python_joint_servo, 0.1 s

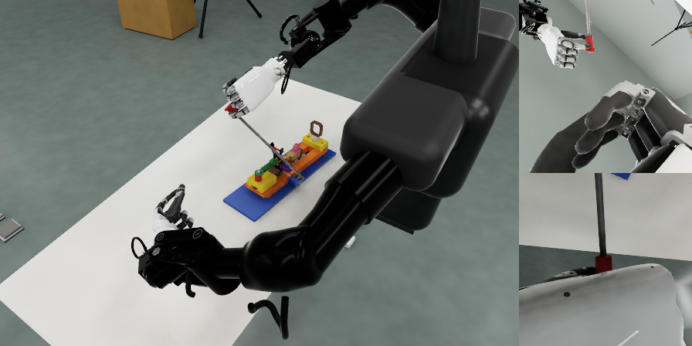R joints 109 -7 -29 74 -128 -20 0, 459 92 271, 53 16 -83, -26 97 3, 16, tips -36 126 219, -31 159 204, -40 120 158, -60 125 150, -80 130 142. L joints -22 56 -45 -58 -5 -45 17, 423 335 207, 43 -84 33, 67 6 -74, 26, tips 36 124 222, 32 167 207, 41 123 159, 61 128 151, 82 134 144. Camera -118 796 841, 43 -62 -65, -82 -57 0
right.servo_j([1.897, -0.126, -0.511, 1.294, -2.232, -0.343, -0.006])
right.gripper.move(0.016)
right.move_thumb(-0.036, 0.126, 0.219)
right.move_index(-0.031, 0.159, 0.204)
right.move_middle(-0.040, 0.120, 0.158)
right.move_ring(-0.060, 0.125, 0.150)
right.move_little(-0.080, 0.130, 0.142)
left.servo_j([-0.389, 0.986, -0.786, -1.014, -0.080, -0.780, 0.290])
left.gripper.move(0.026)
left.move_thumb(0.036, 0.124, 0.222)
left.move_index(0.032, 0.167, 0.207)
left.move_middle(0.041, 0.123, 0.159)
left.move_ring(0.061, 0.128, 0.151)
left.move_little(0.082, 0.134, 0.144)

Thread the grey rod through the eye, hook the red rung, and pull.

right.servo_j([1.887, -0.144, -0.507, 1.280, -2.214, -0.326, -0.018])
right.gripper.move(0.000)
left.servo_j([-0.388, 0.988, -0.789, -1.014, -0.079, -0.777, 0.288])
left.gripper.move(0.033)
left.move_thumb(0.036, 0.125, 0.222)
left.move_index(0.032, 0.166, 0.207)
